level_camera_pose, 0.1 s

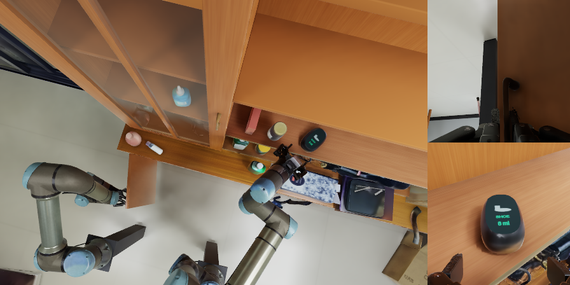R 352 1091 155, 63 60 50, 62 0 -78, 87. L -521 1727 -65, 70 53 -47, 56 0 83, 12. Camera 1919, 0 98 18, 100 0 0
R588773289563560550562500422087 L370932234570553453556500583012

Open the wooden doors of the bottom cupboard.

L367932234569553451558500581012
